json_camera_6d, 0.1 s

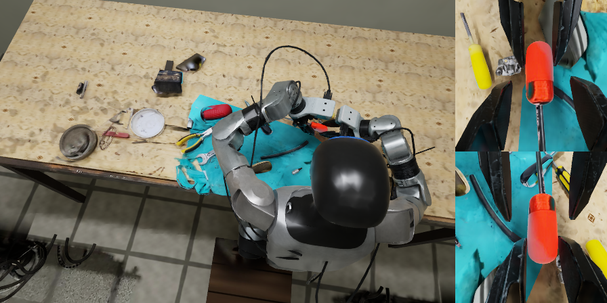R 279 -65 860, -75 -4 66, 31 -91 29, 23. L 249 -76 854, 61 42 67, -31 91 -28, 45. Camera 860, 0 -38 -92
{"right": {"position": [0.279, -0.065, 0.860], "rotation": [-0.586, -0.420, -0.694, 0.308, -0.907, 0.289], "gripper": 0.023}, "left": {"position": [0.249, -0.076, 0.854], "rotation": [0.728, 0.040, -0.684, -0.312, 0.909, -0.278], "gripper": 0.045}}

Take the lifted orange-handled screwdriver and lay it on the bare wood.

{"right": {"position": [0.279, -0.065, 0.861], "rotation": [-0.586, -0.420, -0.693, 0.307, -0.907, 0.289], "gripper": 0.000}, "left": {"position": [0.249, -0.076, 0.854], "rotation": [0.728, 0.039, -0.684, -0.311, 0.909, -0.279], "gripper": 0.045}}
